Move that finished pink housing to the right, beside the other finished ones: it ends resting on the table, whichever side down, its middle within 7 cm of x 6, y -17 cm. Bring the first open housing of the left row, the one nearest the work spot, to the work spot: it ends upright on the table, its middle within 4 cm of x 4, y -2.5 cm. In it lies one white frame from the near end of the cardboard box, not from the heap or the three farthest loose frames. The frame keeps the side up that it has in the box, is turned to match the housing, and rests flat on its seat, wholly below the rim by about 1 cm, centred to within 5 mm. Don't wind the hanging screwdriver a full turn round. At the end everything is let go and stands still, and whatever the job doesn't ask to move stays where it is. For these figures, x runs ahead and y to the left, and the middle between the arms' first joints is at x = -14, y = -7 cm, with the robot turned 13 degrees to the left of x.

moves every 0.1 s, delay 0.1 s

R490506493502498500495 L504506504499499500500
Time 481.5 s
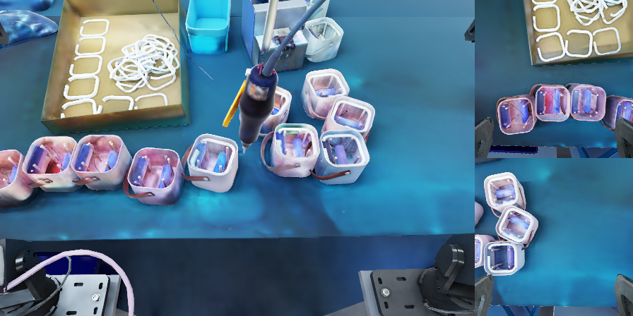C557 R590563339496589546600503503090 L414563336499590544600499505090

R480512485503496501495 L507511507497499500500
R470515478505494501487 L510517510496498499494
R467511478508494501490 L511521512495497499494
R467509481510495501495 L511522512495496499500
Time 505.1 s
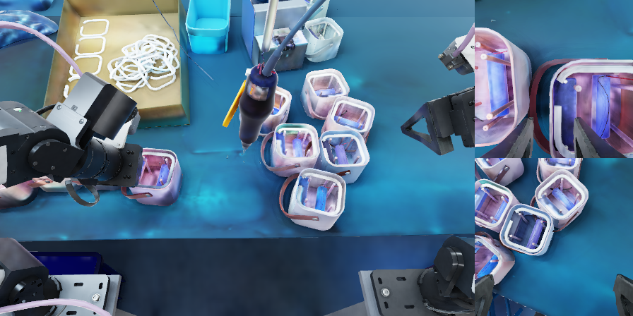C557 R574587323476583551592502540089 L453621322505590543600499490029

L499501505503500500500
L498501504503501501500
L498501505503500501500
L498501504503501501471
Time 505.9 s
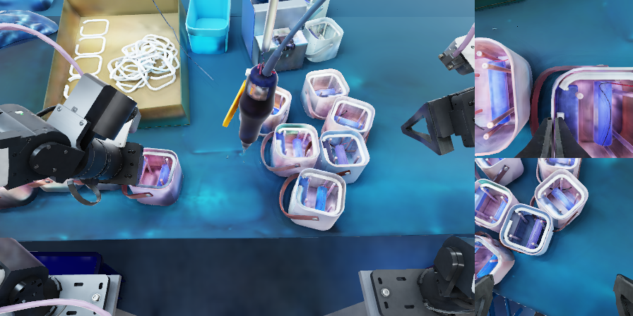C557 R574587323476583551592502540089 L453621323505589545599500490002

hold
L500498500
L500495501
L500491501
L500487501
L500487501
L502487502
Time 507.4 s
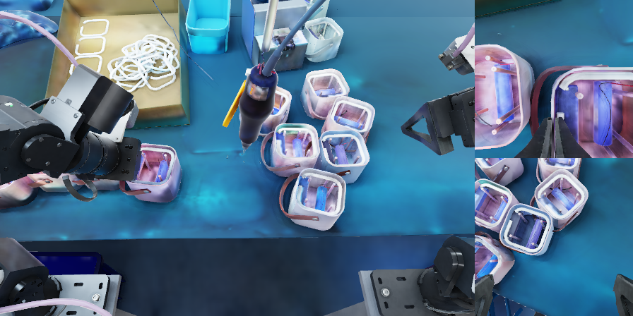C557 R574587323476583551592502540089 L453617324505589546599500489002

hold
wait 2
L512500496500496500498
L522500491500491500498
L533501487500486500498
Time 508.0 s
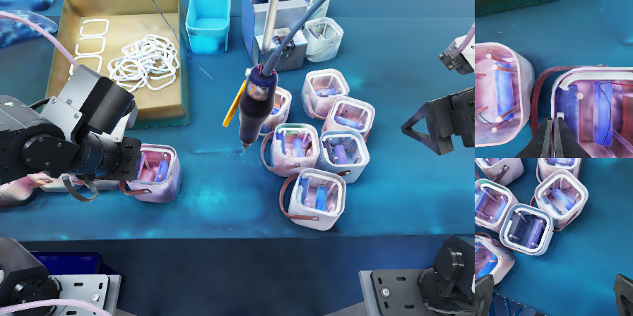C557 R574587323476583551592502540089 L454617323504589545600500490002

L535501485500481500498
L527501487501479500498
L525501487502476501498
L524501486502475502498
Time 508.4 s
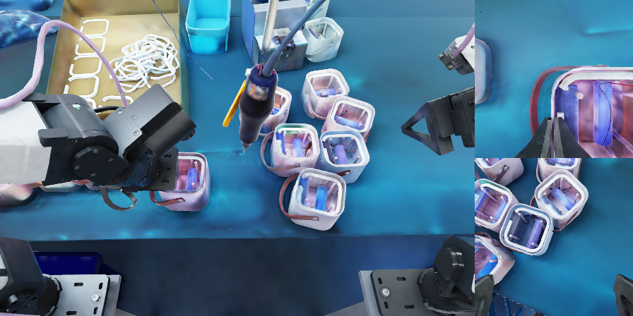C557 R574587323476583551592502540089 L469617318501590544600499500002

L522502487502477502498
L522502486502477502498
L521502485502476503498
L518503486502479505498
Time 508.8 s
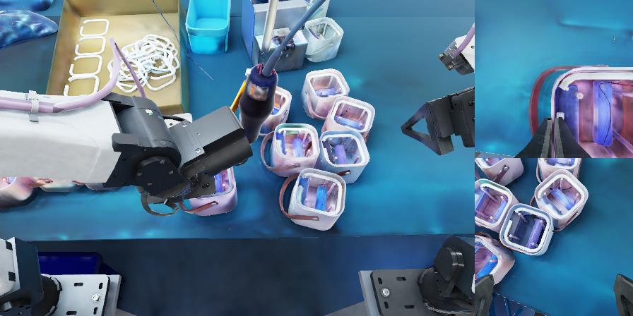C557 R574587323476583551592502540089 L482617314495590543598496518002

L519505484502479505498
L517507483502478506498
L509507486502482507498
L498511491502487507498
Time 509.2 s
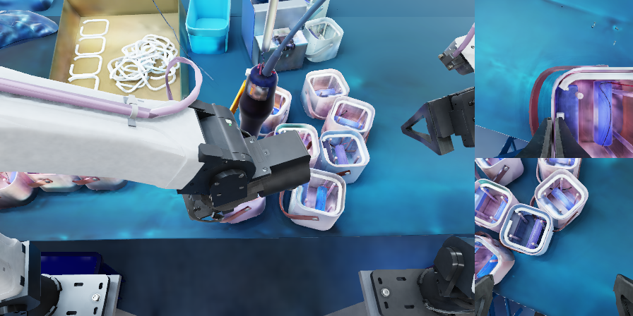C557 R574587323476583551592502540089 L495618309489590541593495536002

L486514495501491508498
L483512497501495509498
L484509498501497509498
L485506499501499508498
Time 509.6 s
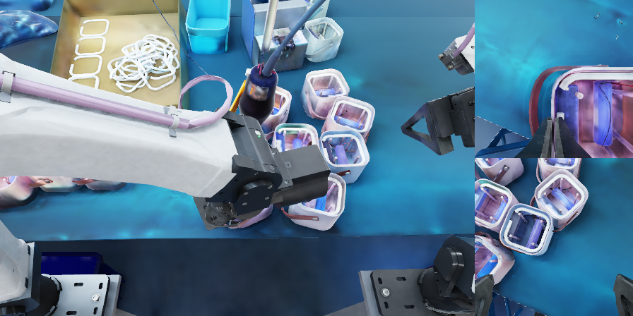C557 R574587323476583551592502540089 L496621308486590540590495544002

L485504499501500508498
L485505499501500508498
L485504499501500508498
L486504499501500508524
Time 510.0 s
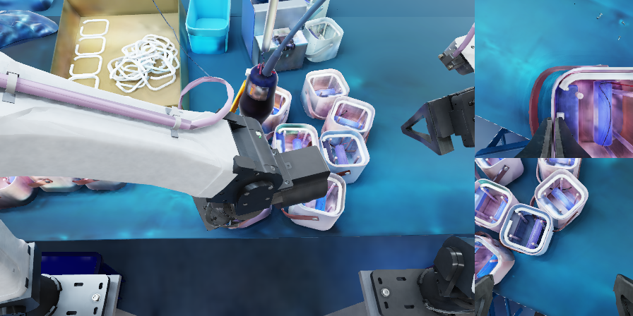C557 R574587323476583551592502540089 L496621308485590540589495545002

L488504499501500507524
L491504498500500505517
L494504497499501503500
L496503497
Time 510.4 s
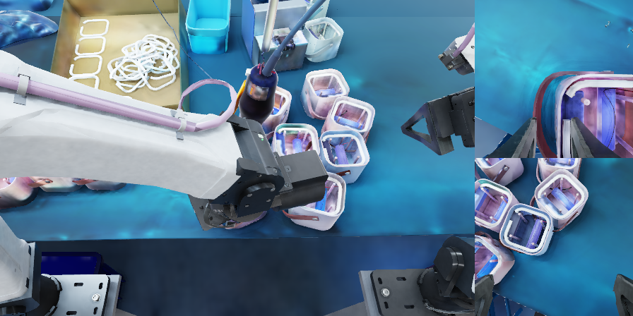C557 R574587323476583551592502540089 L493621308480589542589499545025

L498502497
L500493498
L500485499
L491472497499500499512
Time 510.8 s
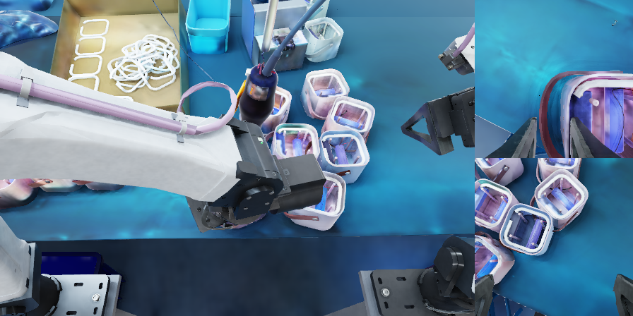C557 R574587323476583551592502540089 L492621307478588541589501545025

L482459495500500498512
L469451493500500497524
L458451491500500497519
L448458489499500500528
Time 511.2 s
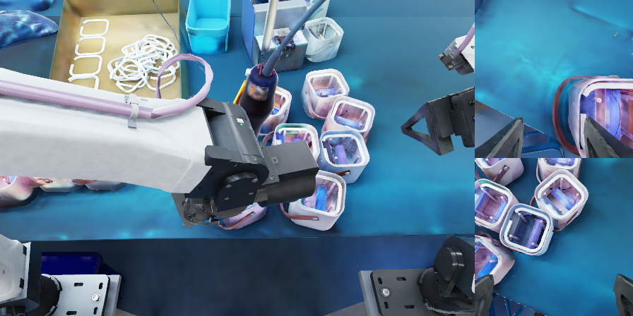C557 R574587323476583551592502540089 L485609306481589542589498545054

L445464488499500502518
L446465489499500502527
L445465490499500502518
L460475494499500502510
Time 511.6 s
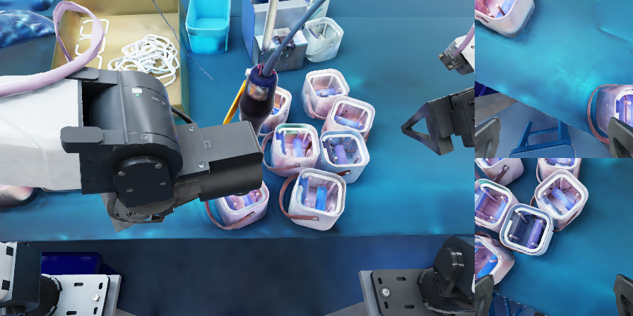C557 R574587323476583551592502540089 L472599302481589542590498544084

L476487496
L489497499498501503500
L495500500
L497500501
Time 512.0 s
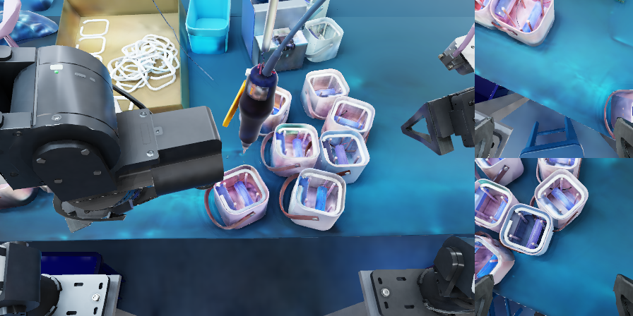C557 R574587323476583551592502540089 L464594301480589542590500544089

L498500501
hold
hold
hold
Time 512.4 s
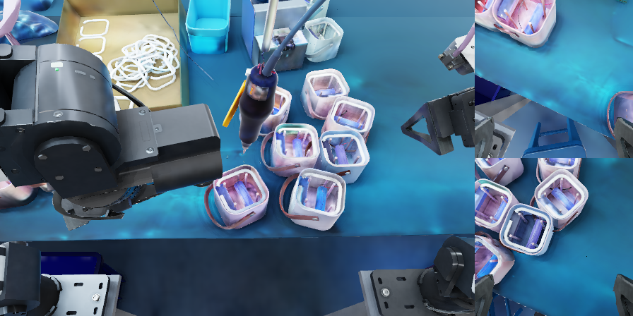C557 R574587323476583551592502540089 L463594301479589541590501544089

hold
hold
hold
hold
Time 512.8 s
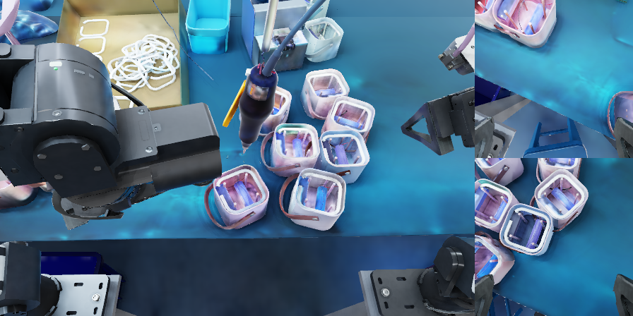C557 R574587323476583551592502540089 L463594301479589541590501544089

hold
hold
hold
hold
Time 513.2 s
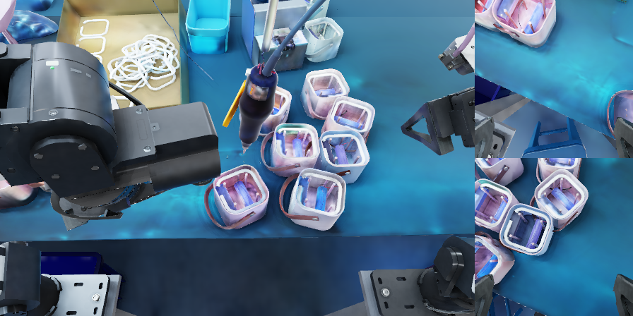C557 R574587323476583551592502540089 L463594301480589541590500544089

hold
hold
hold
hold
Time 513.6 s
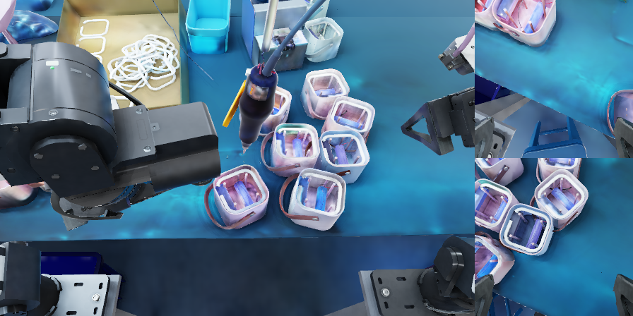C557 R574587323476583551592502540089 L463594301480589541590500544089

done
